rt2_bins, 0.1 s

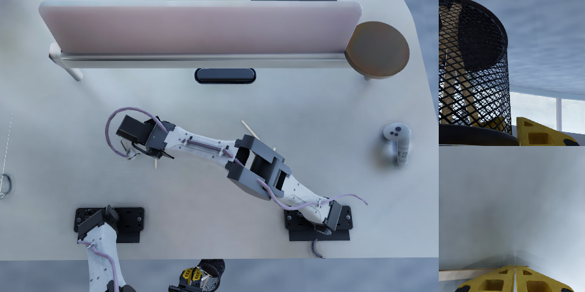R 271 189 13, 45 23 -86, 77 40 50, 0. L -161 64 -73, 67 -22 -71, 20 97 -11, 7. Camera 2 -2 846, 26 -2 -97, -1 -100 1

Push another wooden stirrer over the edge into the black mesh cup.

0 122 124 129 128 130 135 255 128 128 128 128 128 128 255
